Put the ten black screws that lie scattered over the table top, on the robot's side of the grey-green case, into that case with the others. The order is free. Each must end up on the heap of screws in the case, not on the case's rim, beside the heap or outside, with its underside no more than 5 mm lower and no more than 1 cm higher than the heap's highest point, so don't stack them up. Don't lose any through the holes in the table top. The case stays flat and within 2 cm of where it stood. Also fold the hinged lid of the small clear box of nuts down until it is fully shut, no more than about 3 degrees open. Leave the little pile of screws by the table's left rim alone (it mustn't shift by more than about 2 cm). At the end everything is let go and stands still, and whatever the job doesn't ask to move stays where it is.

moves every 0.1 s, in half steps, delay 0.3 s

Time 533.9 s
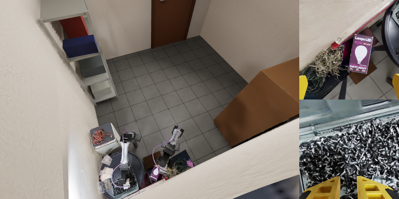C556 R449892264510589455402500480016 L529836289489588455403500524093

R459486554527450518500
R453482549528450520500
R445482550527452523500
R444482553527452523500
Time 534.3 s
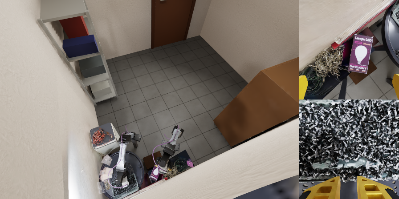C556 R441893272510596472410497457016 L529836289489588455403500524093

R443482557529452524500
R444484554530452521500
R448488553530452521500
R458504552524466515500
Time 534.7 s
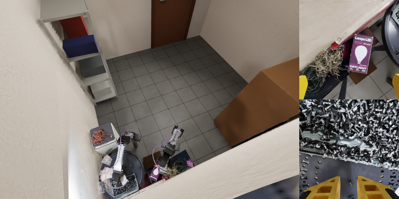C556 R433893277506599485422495437016 L529836289489588455403500524093

R471514546518478511500
R479518539512488504500
R486518534509494503500
R491512516
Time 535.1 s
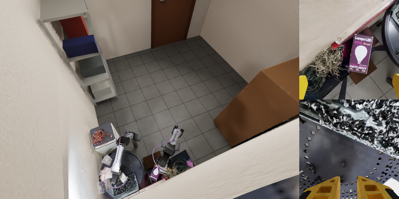C556 R428894282500600495434496425016 L529836289489588455403500524093

R494504500499498503500
R496502493496498501500
R500506494496498499500
R503510495
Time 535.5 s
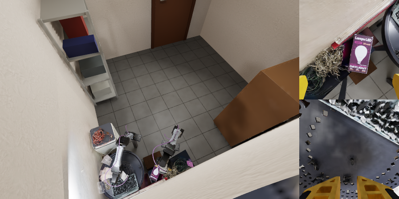C556 R427898286500600500437500422016 L529836289489588455403500524093

R505508496
R503502497
hold
R501496502
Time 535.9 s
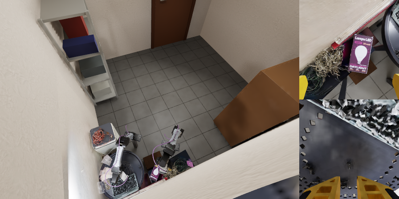C556 R427900285499600499437499422016 L529836289489588455403500524093

R501496502
R501496502
R501494502
R501494502
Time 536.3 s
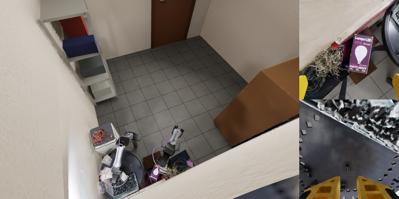C556 R427901284499600499437498422016 L529836289489588455403500524093

R501494502
R501494502
R501494502
R501494502
R501494502
R501496502
R501496502
R501496502
R501496502
R501496502
R501496502
R501496502
R501496502
R501496502
R501496502
R501496502
R501496502
R501496502
R501508502
R503516503
R503524503
R503522501
R502520493
R500522487494500500500
R500524487494500500500
R500524487
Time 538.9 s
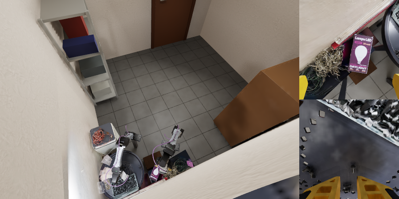C556 R427903286500600501437501422016 L529836289489588455403500524093

R500524487
R501524489
R501524489
R501522489
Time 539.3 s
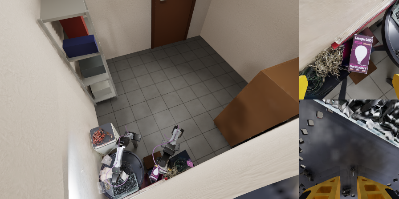C556 R427904286500600500437500422016 L529836289489588455403500524093

R501520489
R501520491
R502520493
R502520493
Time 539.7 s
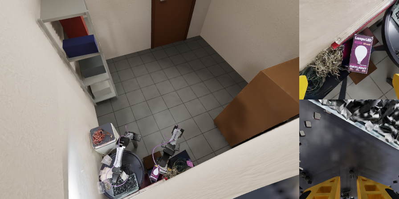C556 R427905286499600499437499422016 L529836289489588455403500524093

R502520493
R501520491
R501520491
R502520493
R502520493
R502520493
R502518493
R501518491
R501518491
R501518491
R502518493
R502518493
R502518493
R503516495
R503516495
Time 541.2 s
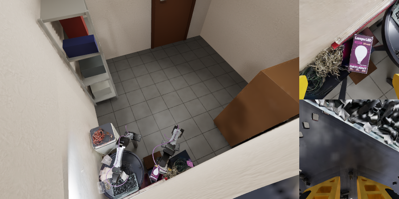C556 R427905286499600499437498422016 L529836289489588455403500524093

R503516495
R503516495
R503514495
R503514495
R503514497
R503514495
R503514497
R503520495
R503526495
R503526497
R503522497
R503518495
R502514493
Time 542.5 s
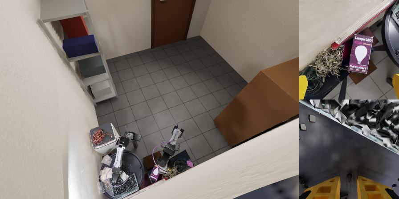C556 R427907285499600499437498422016 L529836289489588455403500524093

R503514495
R503514495
R503514495
R503514495
R503514495
R503514495
R503512497
R502510499
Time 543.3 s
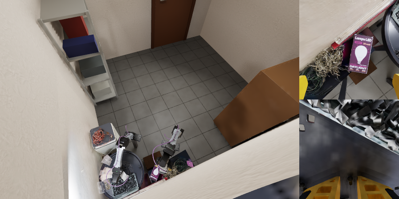C556 R427907285499600498437498422016 L529836289489588455403500524093

R502510499
R502510499500500500485
R502510499500500500485
R501510497
R501510497
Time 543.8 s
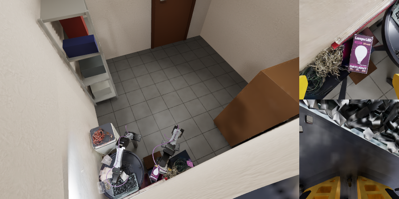C556 R427908286500600499437499422005 L529836289489588455403500524093

R501510497
R501510497
R501510497
R501510497
R501510497
R501510497
R501510497
R501510497
R501510497
R501476496496500501496
R499442492494500502496
R500410487482512496496
R501380485470524491496
R504374463460534486496
R508380441454540482496
R504418418457542479496
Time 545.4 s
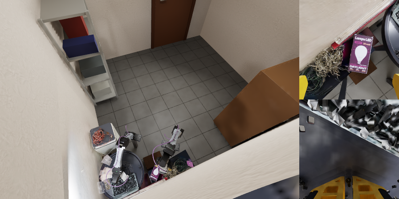C556 R427903284500600496436496423005 L529836289489588455403500524093

R502446400456544477496
R499456410462536481496
R501474403462534481496
R506490397465534478496
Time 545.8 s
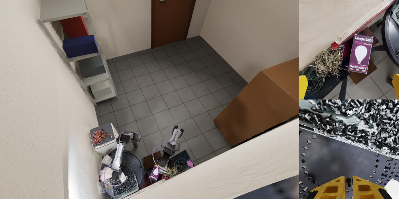C556 R429893278504598481425490434005 L529836289489588455403500524093

R506494403468530479496
R508502415468528481496
R507504432468524485496
R510508442470522487496
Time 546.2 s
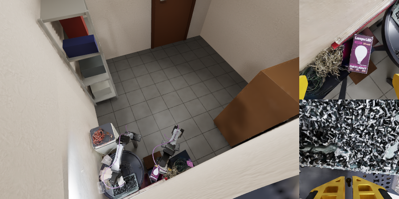C556 R429894267507594468414489450005 L529836289489588455403500524093

R512518454477518487496
R515512455477514489496
R514504460480510490496
R509500465483508493496
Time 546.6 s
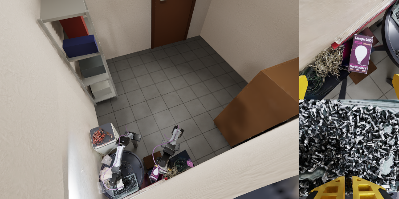C556 R429898262507591459409489461005 L529836289489588455403500524093

R504498467484506495496
R500502468484504497496
R499506473487502498496
R495508472487502500496
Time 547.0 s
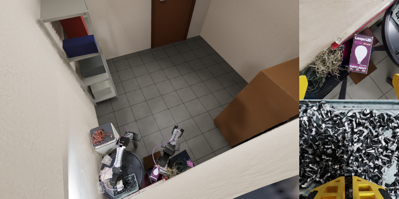C556 R429900259506589455407489465005 L529836289489588455403500524093

R496506476489502499496
R498506482491502499496
R498506488495502497496
R499506490
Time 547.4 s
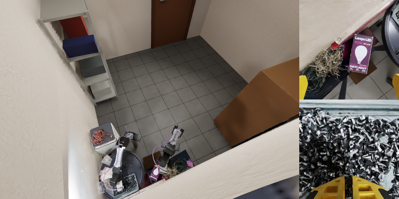C556 R429901257506588452407487466005 L529836289489588455403500524093

R499506490
R499506490
R499506490
R499506490
R499506490
R499506492
R500506494
R501506497
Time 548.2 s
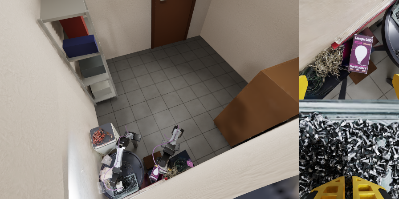C556 R429901256505587451407486466005 L529836289489588455403500524093

R502506499
R503506501
R503506501
R501506502501502497515
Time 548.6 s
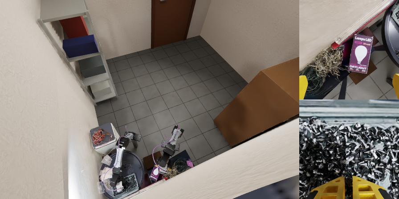C556 R429901255505586449407486466005 L529836289489588455403500524093

R501506502501502497515
R501506502502502499512
R501504504
R502504506
R502504506
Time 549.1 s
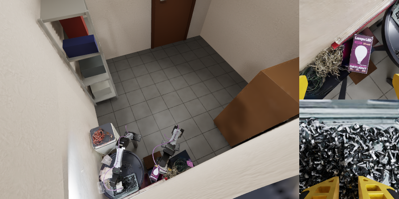C556 R428901255505586449407486467018 L529836289489588455403500524093

R501468502499500498500
R500430500496500499500
R501410516506514500500
R503390528515526499500
R501404554521534499500
R502428582525536500500
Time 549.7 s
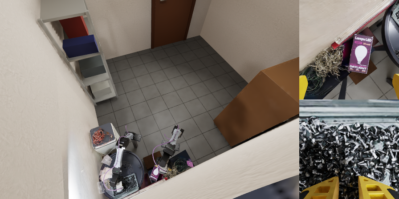C556 R428900256506587451406488467019 L529836289489588455403500524093

R501446584523530501500
R495456592526532502500
R492464602528536501500
R492464585522528503500
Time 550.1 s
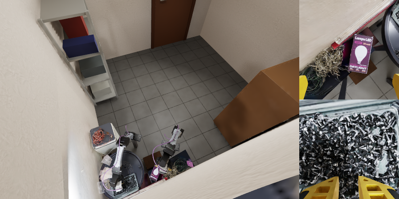C556 R429894262503592462402494480019 L529836289489588455403500524093

R487458589522532503500
R482454592522536503500
R479454608526542502500
R476456618530544503500
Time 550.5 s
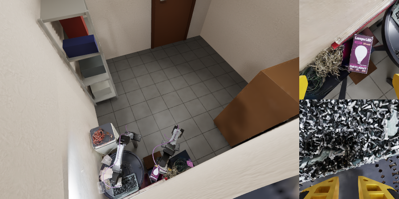C556 R429896272501596474400499491019 L529836289489588455403500524093

R473458621532546502500
R475462620532546502500
R482462597525534504500
R488476578515520506500
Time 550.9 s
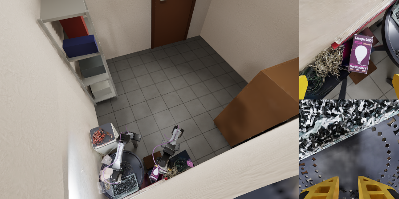C556 R429895284500599486400501508019 L529836289489588455403500524093

R489486563507510508500
R487494555503506508500
R481484532495504510500
R482480510491502509500
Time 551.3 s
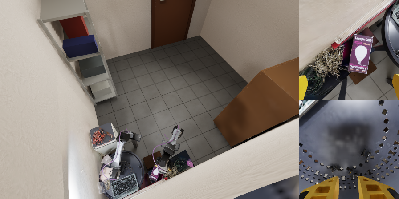C556 R428897297502600501403502522019 L529836289489588455403500524093

R486478496489500510500
R488480496491500509500
R491482497492500507500
R494486500494500506500
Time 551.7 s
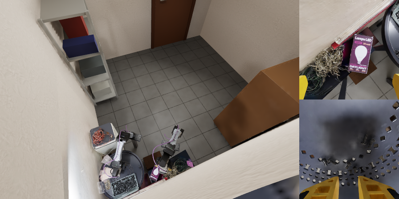C556 R428900301502600503403502523019 L529836289489588455403500524093

R496490501496500506500
R498494501
R496490501
R495490504
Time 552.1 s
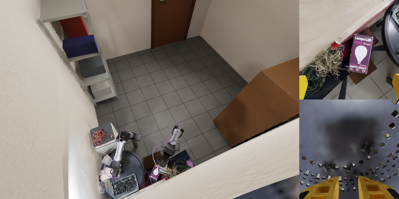C556 R428902299502600500403502523019 L529836289489588455403500524093

R496488508
R497488509
R497488509
R497488509
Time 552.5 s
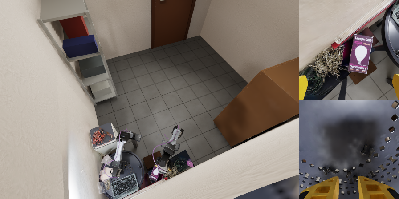C556 R428902298501600498403502523019 L529836289489588455403500524093

R497488509
R497488509
R497488509
R496488508
R496486506
R496486506
R496486506
R496486506
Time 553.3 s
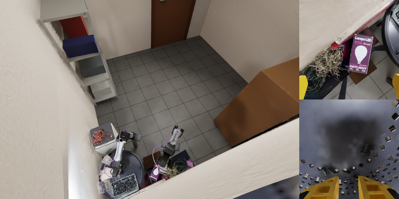C556 R428902299501600499403501524019 L529836289489588455403500524093

R497486505
R497488505
R499488504
R499488504
R499488504
R499488504
R499488504
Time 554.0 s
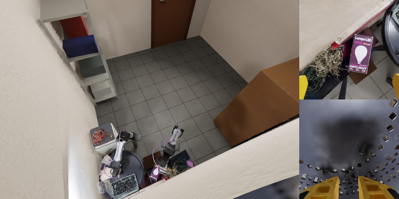C556 R427902299500600499403500524019 L529836289489588455403500524093

R501488504
R501488504
R502492506
R502494506
R502496506
R501496504
R502508506
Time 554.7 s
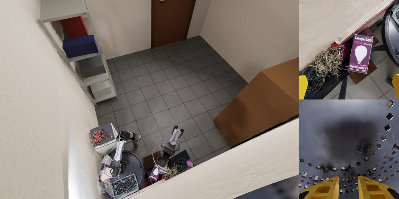C556 R427901299499600499403500524019 L529836289489588455403500524093

R502516506
R501522504
R500516494
R498516488
R497520486
R498522488
R498522488
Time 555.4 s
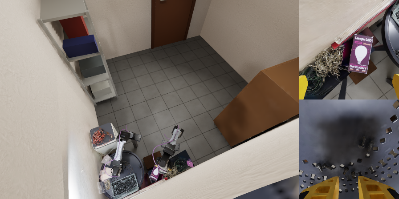C556 R428903301500600501403500524019 L529836289489588455403500524093

R498522488
R498522488
R498522488
R498522488
